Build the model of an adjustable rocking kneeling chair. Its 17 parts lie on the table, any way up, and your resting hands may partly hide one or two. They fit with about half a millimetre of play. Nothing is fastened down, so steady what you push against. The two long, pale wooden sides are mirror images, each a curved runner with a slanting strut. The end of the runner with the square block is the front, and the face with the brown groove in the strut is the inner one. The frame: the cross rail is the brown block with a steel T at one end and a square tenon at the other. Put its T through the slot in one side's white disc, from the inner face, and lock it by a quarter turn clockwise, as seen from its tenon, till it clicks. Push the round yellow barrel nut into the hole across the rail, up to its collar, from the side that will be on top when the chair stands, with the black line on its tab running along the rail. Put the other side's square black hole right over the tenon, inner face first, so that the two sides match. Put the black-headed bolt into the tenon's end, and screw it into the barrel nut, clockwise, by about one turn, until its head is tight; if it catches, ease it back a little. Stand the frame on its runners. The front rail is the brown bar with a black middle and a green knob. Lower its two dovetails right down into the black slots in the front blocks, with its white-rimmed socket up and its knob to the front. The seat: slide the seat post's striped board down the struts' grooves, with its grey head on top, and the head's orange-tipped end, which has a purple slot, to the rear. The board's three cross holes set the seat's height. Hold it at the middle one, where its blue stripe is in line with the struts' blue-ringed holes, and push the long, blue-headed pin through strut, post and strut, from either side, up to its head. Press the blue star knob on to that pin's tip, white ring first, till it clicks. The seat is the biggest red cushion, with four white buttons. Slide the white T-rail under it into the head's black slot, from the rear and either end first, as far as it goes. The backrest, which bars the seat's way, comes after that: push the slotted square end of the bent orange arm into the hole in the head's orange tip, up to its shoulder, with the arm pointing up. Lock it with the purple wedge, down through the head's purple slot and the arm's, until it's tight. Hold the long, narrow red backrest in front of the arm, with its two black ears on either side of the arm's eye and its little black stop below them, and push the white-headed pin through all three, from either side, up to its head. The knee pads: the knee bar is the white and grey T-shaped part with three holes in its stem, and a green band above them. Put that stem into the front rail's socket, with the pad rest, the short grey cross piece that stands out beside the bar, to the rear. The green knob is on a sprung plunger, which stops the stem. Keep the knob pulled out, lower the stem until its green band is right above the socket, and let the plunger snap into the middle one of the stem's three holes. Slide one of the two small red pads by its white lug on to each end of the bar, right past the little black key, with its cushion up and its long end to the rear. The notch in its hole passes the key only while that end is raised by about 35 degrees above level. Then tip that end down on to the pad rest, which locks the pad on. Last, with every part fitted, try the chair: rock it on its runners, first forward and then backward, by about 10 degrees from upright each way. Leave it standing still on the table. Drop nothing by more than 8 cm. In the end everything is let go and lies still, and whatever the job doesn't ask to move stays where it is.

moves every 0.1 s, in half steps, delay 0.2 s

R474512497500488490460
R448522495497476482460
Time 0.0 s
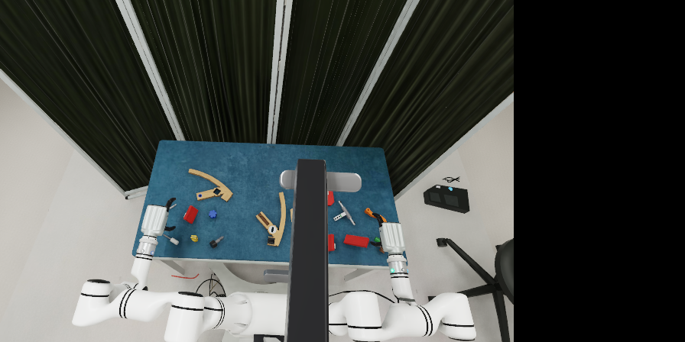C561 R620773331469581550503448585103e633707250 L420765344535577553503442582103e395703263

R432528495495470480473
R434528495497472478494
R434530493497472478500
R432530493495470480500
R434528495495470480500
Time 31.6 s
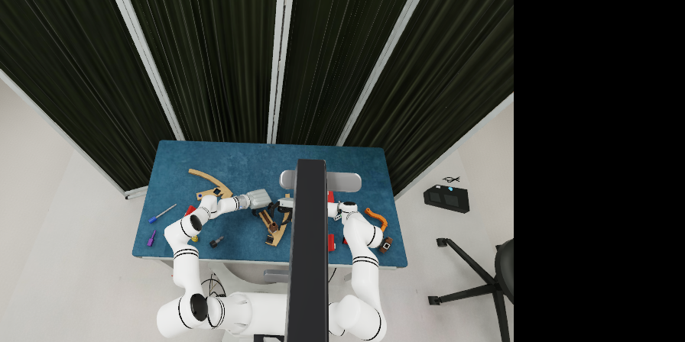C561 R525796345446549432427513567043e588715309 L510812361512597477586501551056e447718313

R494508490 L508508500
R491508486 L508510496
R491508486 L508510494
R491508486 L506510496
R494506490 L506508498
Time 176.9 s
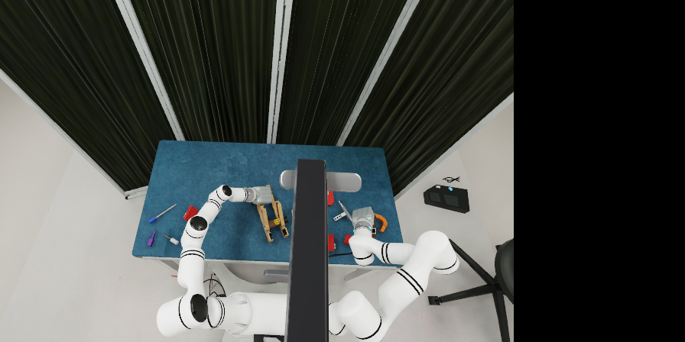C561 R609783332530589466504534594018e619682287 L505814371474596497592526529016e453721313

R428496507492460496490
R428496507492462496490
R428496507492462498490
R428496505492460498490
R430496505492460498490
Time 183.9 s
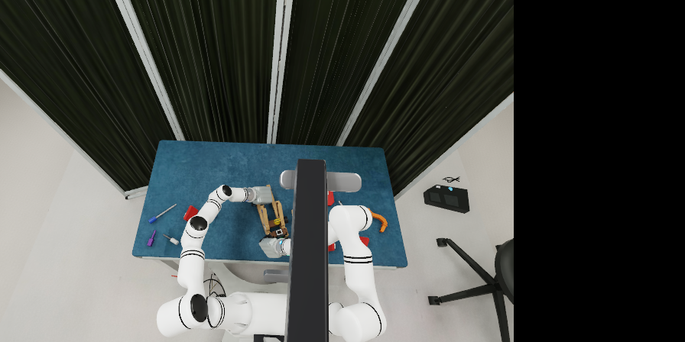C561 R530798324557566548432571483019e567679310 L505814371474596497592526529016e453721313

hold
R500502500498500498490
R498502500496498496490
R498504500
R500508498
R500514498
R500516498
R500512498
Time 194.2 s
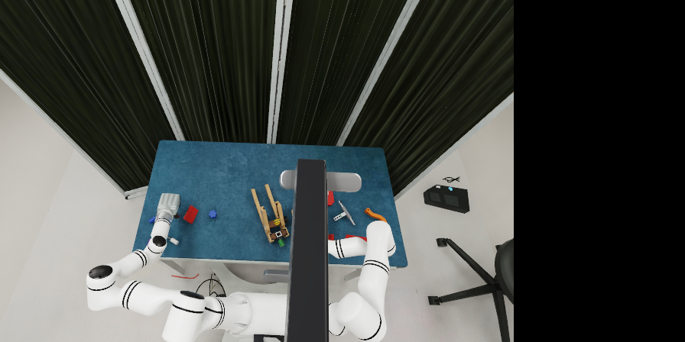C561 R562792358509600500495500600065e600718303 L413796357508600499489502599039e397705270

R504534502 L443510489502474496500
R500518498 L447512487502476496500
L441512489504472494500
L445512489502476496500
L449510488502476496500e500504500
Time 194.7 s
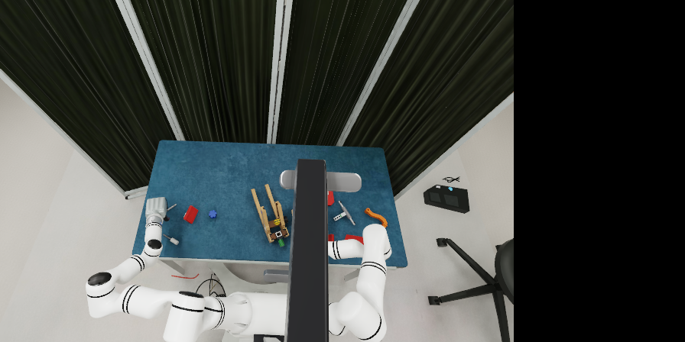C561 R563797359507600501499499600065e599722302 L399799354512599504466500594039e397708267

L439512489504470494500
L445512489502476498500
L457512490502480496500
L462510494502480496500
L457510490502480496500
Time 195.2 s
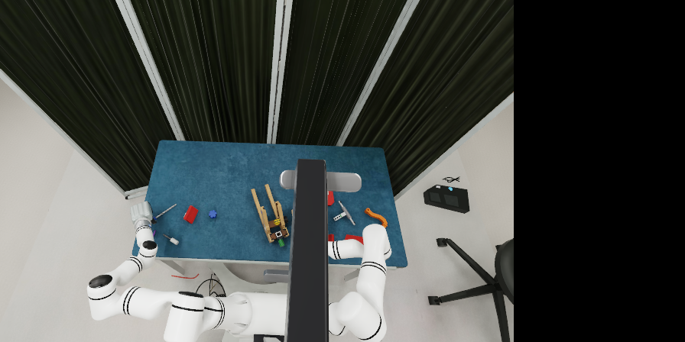C561 R563797359507600501498499600065e599722302 L384801352515598510446500584039e397711266

L470508493502486496500
L482504495500492498500
L494512498500494498500
L498516500
L500518500
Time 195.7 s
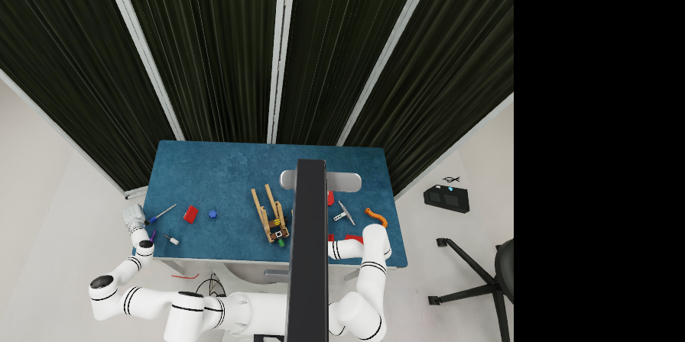C561 R563797359507600501498499600065e599722302 L378803351515598512438500578039e397713266

L498516502500498500500
L500516502
L500516502500498500500
L500512502
L502506502
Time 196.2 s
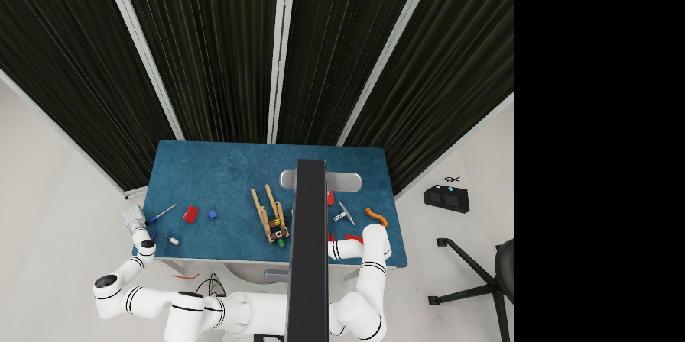C561 R563797359507600501498499600065e599722302 L377807351515598512436500577039e398716267

hold
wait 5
R502514500 L502514500
R502524500 L504526502
R504528496 L508528502500500498500
R502518498 L508518502
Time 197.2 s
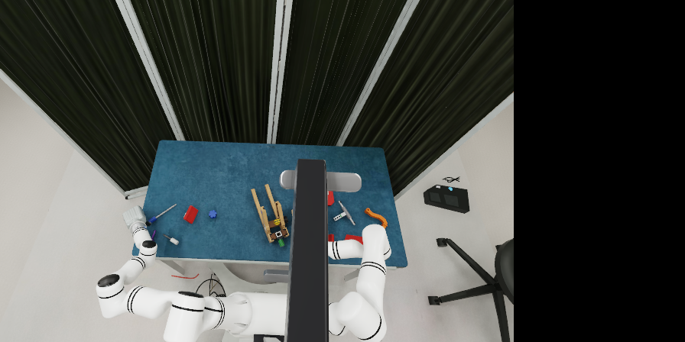C561 R563799359507600501498499600065e598723302 L377810351515598513436500577039e399718267

R502514500 L504512502
R502514500 L502512504
R502516498 L504514504
R502516498 L506516504
R502516500 L504514504
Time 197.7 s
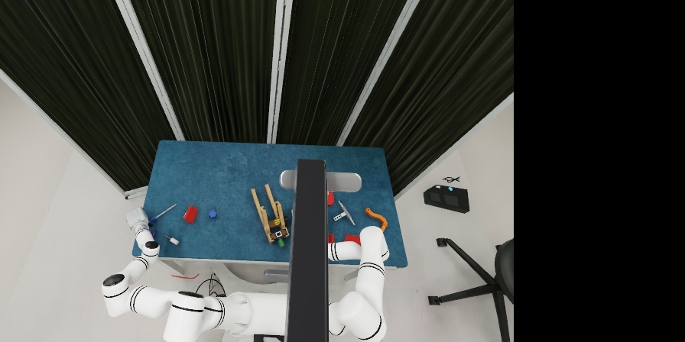C561 R563803359507600501498499600065e598726301 L378814351515598513436500577039e401722268

R502514500 L504512502
R502508498 L502506502
hold
R502500500500500500460 L500498502500500500460
R502500500500500500460 L502498502500500500460
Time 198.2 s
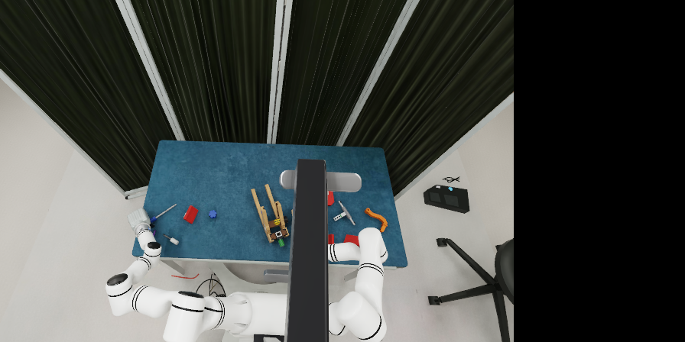C561 R563806359507600501498499600065e597727300 L379817352515598512436500577040e402724268

R502500500498500500460 L500498502500500500482
R502500500498500500464 L500498500500498500487
R502500498500500500464 L498498500500498500487
R502500498500500500464 L498498500500500500487
hold
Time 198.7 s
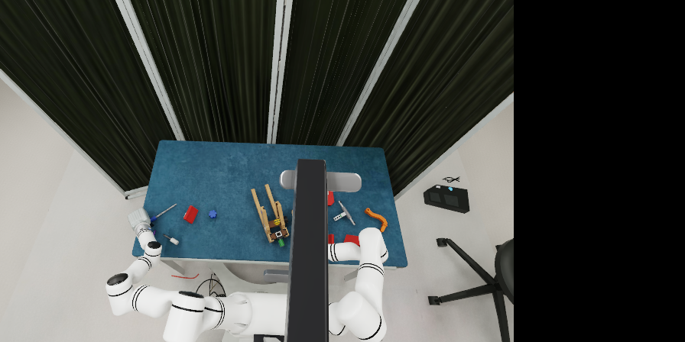C561 R563806359507600501498499600043e598727300 L379816352516598513435501576018e402724269

hold
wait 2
R500468500 L500470500
R500438500 L502442500
R492412508506492498490 L516434497498500498490
R484406511508484498490 L532442490494502496490
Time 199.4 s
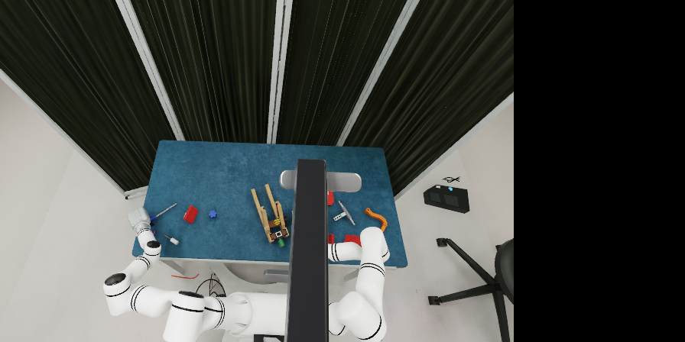C561 R563799358508600500497500600043e600722301 L381809352516598512436501577018e400718269

R479412511508478496490 L554458489490506492490
R477420511510476496490 L560468491488506491490
R476432509508476496490 L560476491488504491490
R476432509508474496490 L562476491490506492490
R475428511510474496490 L564476489488506493490
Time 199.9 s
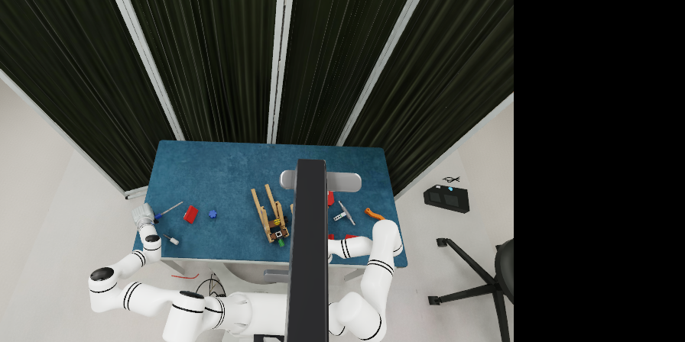C561 R558780359511599507477495597043e604708302 L394800350523597502441513580018e398705272

R475428511510476496490 L564476489488506493490
R474428509510476496490 L564476491490506492490
R476428509510474496490 L566476489488506493490
R476430509510474496490 L566478489488506493490e516454535
R476428509510474496490 L566480491488506491490e518456535
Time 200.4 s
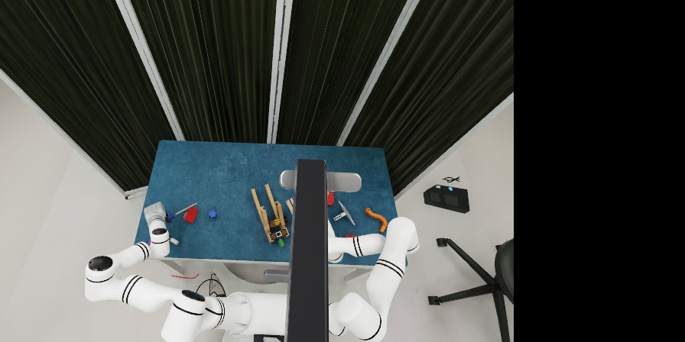C561 R553765361512598516458491590043e609694299 L410795347529595491446524581018e399696278

R474426509508474494490e509424470 L568482489486508491490
R474428509508476494490e506426468 L568484489488508491490
R474428509510476496490 L572488489488508491490
R474428507510474496490 L572492489488508491490
R478428509510474496490 L570492489488506493490
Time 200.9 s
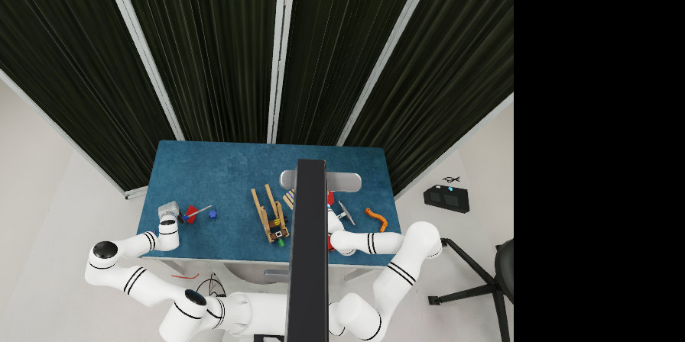C561 R546748362511596524439488578043e612678292 L426791344535591479454537581018e404688285

R481436511510476496490 L570496489488506493490
R479442511510476494490 L574498488488508491490
R478448509508476494490 L574498488487508489490
R478464509508476496490 L574498490488506491490
R478480509510476496490 L578500490486508491490
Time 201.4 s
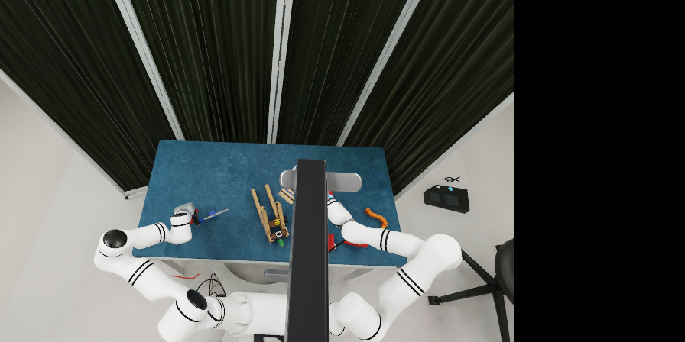C561 R540733364509594533422486561043e615671284 L443790341540585467462549578018e409686293

R478490507508476496490 L576500488486508491490
R476506505508474496490 L574498488487506489490
R476520507508474496490 L575498486488508491490
R474528505506476496490 L574500488488508491490
R470534507508472496490 L546500492492504494490
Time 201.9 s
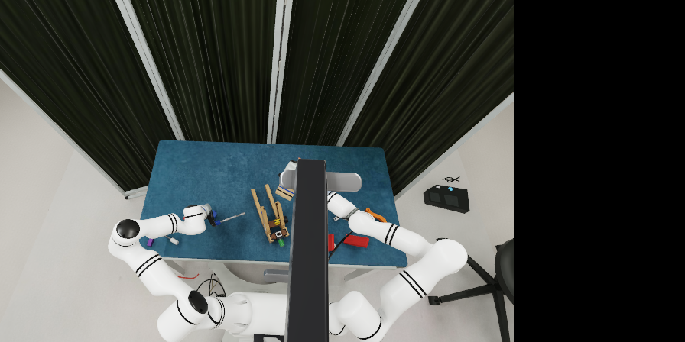C561 R535733365505591541410486541043e619680284 L461789339544577455471560574018e415687300

R464544510510466494490 L516500495
R462554508508462496490
R460552506508462496490e477626525
R460552504508464496490
R460552506510464496490
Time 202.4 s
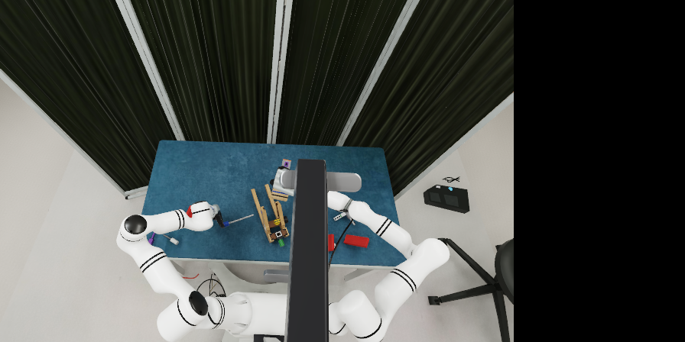C561 R527744368497587549401490512043e618704290 L467789338545575451474563573018e418688303

R458552504506462496490
R458546502506464496490
R470526499502478498490
R474522499502482500490
R478522503506480498490
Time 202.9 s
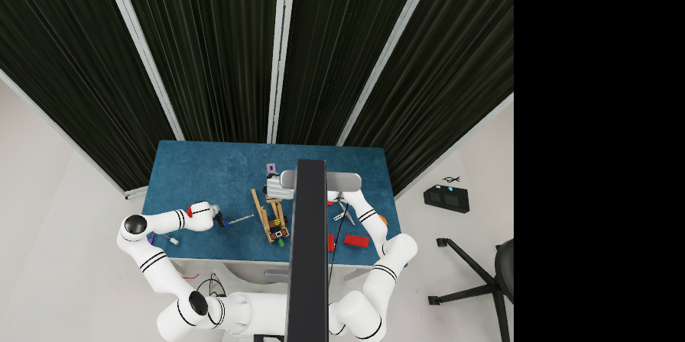C561 R519756369487584554402496483043e607719298 L467789338545575451474563573018e418688303

R478526499502482498490
R478518499502484498490
R486510501502490500490
R490508498
R494510496500496500490
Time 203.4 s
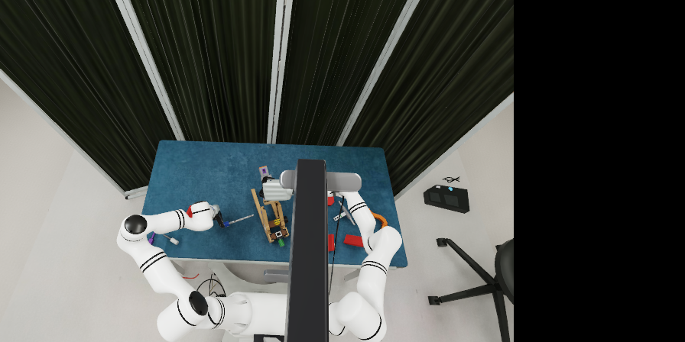C561 R515761370482582555405499469043e599721302 L467789338545575451474563573018e418688303

R496512494
R496512494500496500490
R496514494
R496512496
R498506498
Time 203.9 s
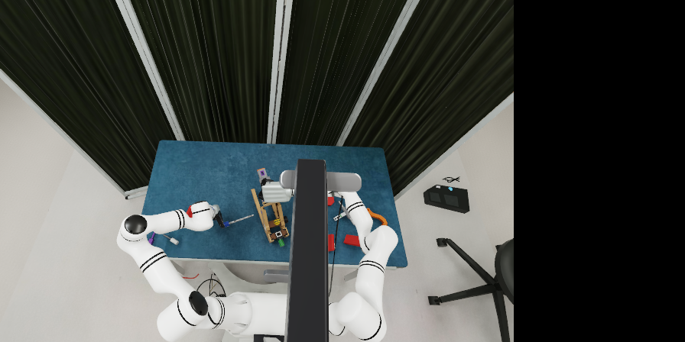C561 R515764369480581555406499467043e597722303 L467789338545575451474563573018e418688303

hold
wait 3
R500504500500498502490
R502508498
R500508494
R498504494
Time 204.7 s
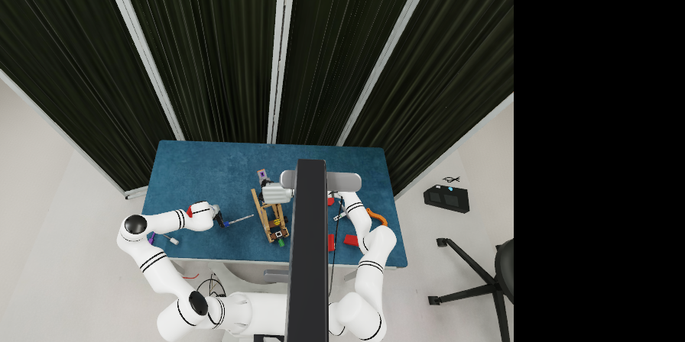C561 R515766368479581554406499466043e596723303 L467789338545575451474563573018e418688303

R500508494
R500510494
R502512492
R502512492
R502510492
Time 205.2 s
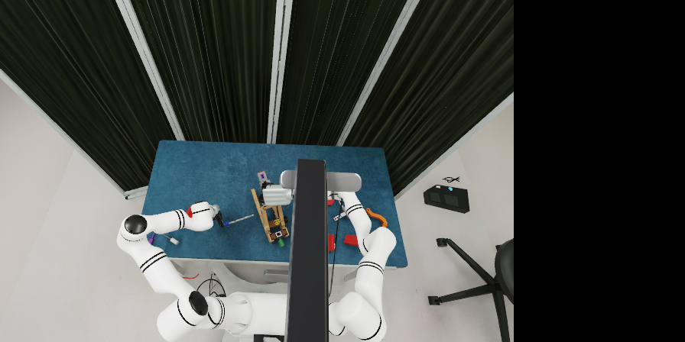C561 R515768367479581554406498466043e596724302 L467789338545575451474563573018e418688303

R502512492
R502512492
R502512494
R502510494
R502512492
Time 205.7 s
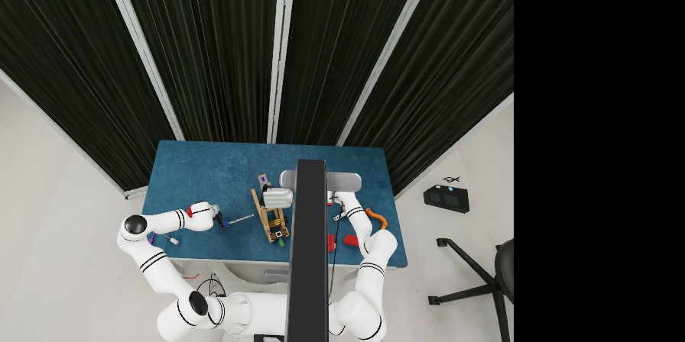C561 R516771365479581554406498466043e598726300 L467789338545575451474563573018e418688303

R502510492
R502510492
R502512494
R502512494
R502512492
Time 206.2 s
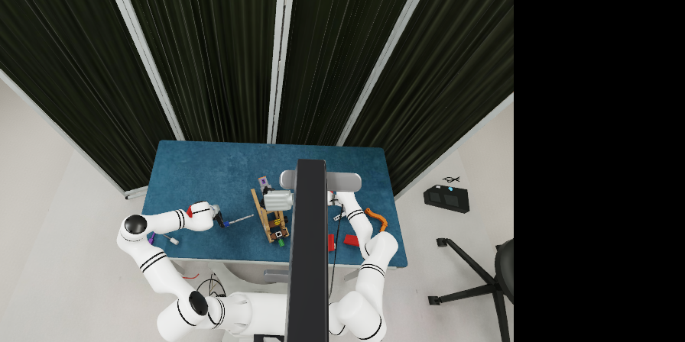C561 R517773363479581555406498466043e599728299 L467789338545575451474563573018e418688303

R502512492
R502512492
R500508494
R500508494
R500506496
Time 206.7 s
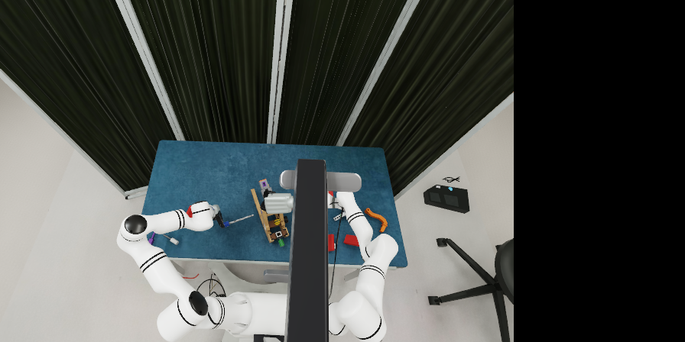C561 R517776362479581554406498466043e599729298 L467789338545575451474563573018e418688303

hold
hold
hold
L510500504
L520500507
L522500509
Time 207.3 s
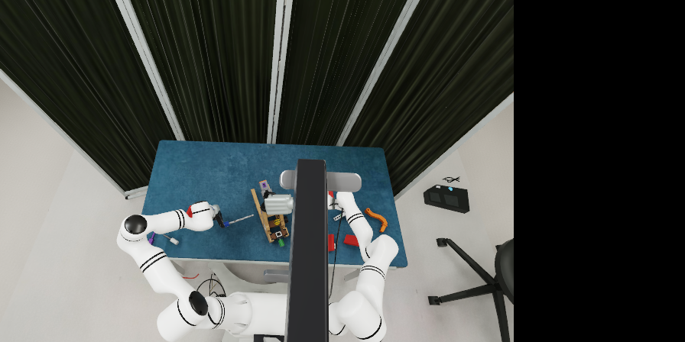C561 R517777361479581554406498466043e599730297 L468789338545575451474563573018e419688303

L518500507
L514500505500500498490
L514500505
L514500507
L516500507498502500490
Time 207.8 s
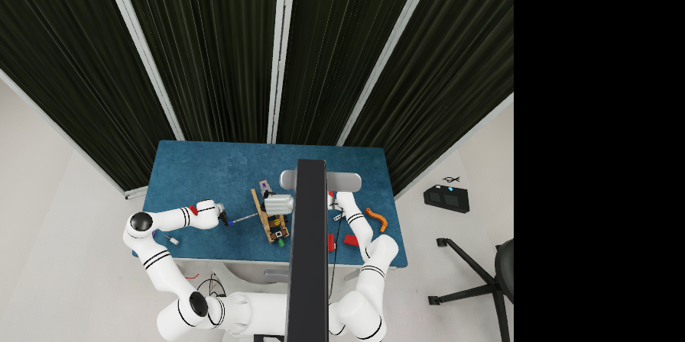C561 R517777361479581554406498466043e599730297 L472789340546574451474564573018e422689306

L510500504
L504500500
hold
hold
hold
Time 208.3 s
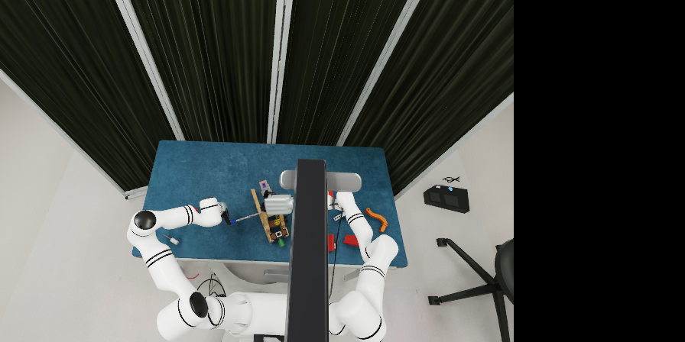C561 R517777361479581554406498466043e599730297 L474790340545574450475564572018e424689307

L504502502
L508502504
L510500506
L508500504
L510500504
L512500505
L512500505
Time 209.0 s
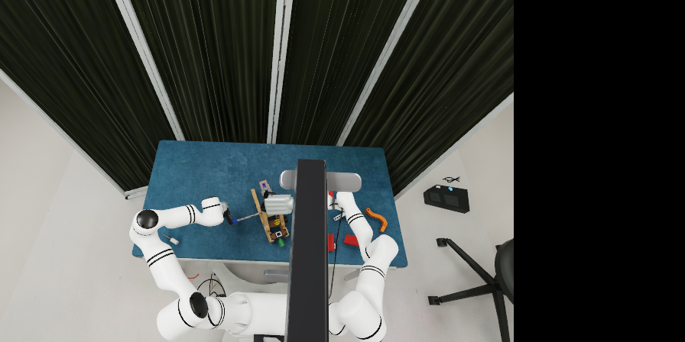C561 R517777361479581554406498466043e599730297 L476790341545574450475564572018e425690308

L514500503
L516500503
L516500503
L514500505
L514498505
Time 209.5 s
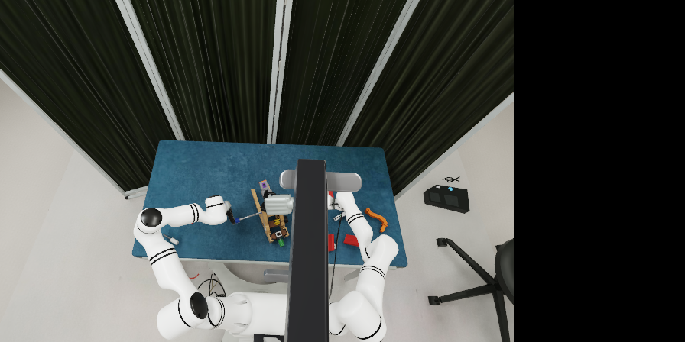C561 R517777361479581554406498466043e599730297 L479790342545574450475564572018e427691310

L514498505
L516500505
L500500500500500500490
L500500500
hold
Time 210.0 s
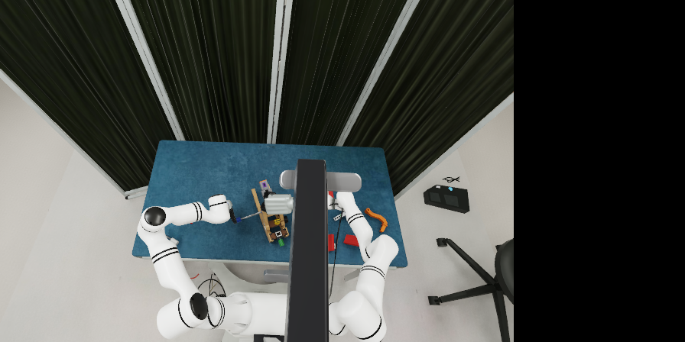C561 R517777361479581555406498466043e599730297 L479790343544574450473564572018e429691310

hold
hold
R500500500500500502490
R500498500 L500498504500502500490
L502498504
L504498504
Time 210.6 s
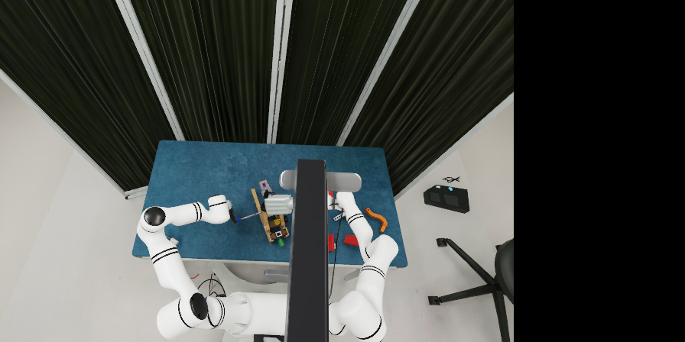C561 R517777361478581555406498466043e599730297 L479790343544574449474564572018e429691311

L506498504
L508498504
L508500504
L508500504
L510498506
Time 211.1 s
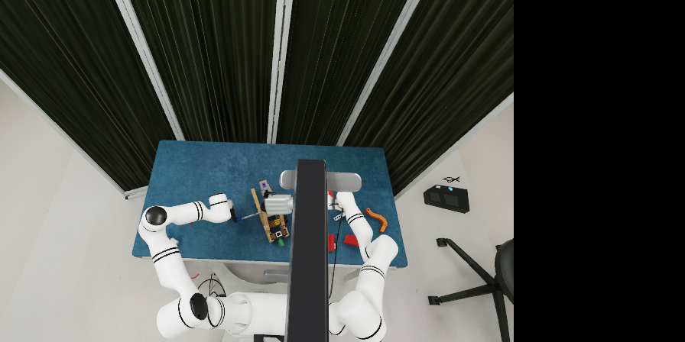C561 R517776361478581555406498466043e599730297 L481790344544574449475564572018e431691311

L512498505
L512500505
L512500505
L512500505
L510498504
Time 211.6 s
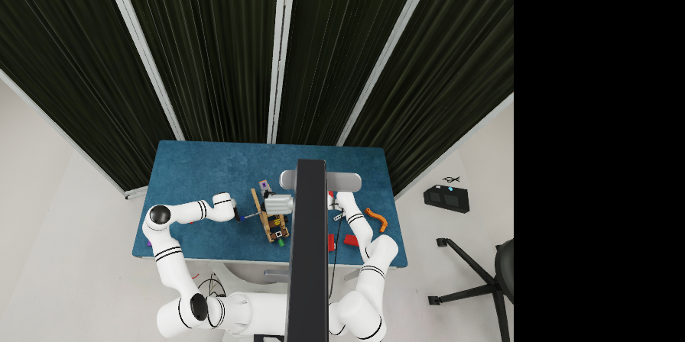C561 R517776361478581555406498466043e599730297 L484790345544574449475564572018e433692312

L510498504
L512500505
L512500505
L510500504
L512500503
